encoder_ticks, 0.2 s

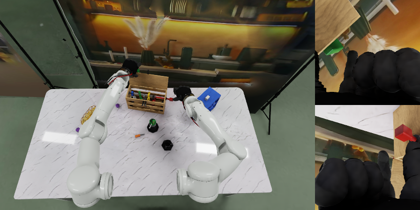R joints -50 -44 39 -87 -37 15 18, 594 -199 178, 15 62 -77, -97 24 0, 35, tips -5 -122 194, 0 -179 195, 10 -130 121, 20 -128 110, 29 -125 98. L joints 26 -79 -43 -41 78 -10 -4, 757 71 276, 31 -11 -95, 93 -18 32, 59, tips -60 120 183, -55 199 185, -16 137 116, -2 136 108, 9 134 100. Camera -108 -41 1298, 50 -2 -87, -4 -100 0
1483,1542,2488,1059,1629,2216,2255,35,-5,-122,194,0,-179,195,10,-130,121,20,-128,110,29,-125,98,2346,1152,1563,1577,2933,1930,2008,59,-60,120,183,-55,199,185,-16,137,116,-2,136,108,9,134,100

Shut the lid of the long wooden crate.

1483,1542,2488,1059,1629,2216,2255,38,-5,-123,194,0,-178,195,10,-130,121,20,-128,110,29,-125,98,2401,1181,1542,1544,2909,1931,2057,62,-60,120,183,-55,199,185,-16,137,116,-2,136,108,9,134,100
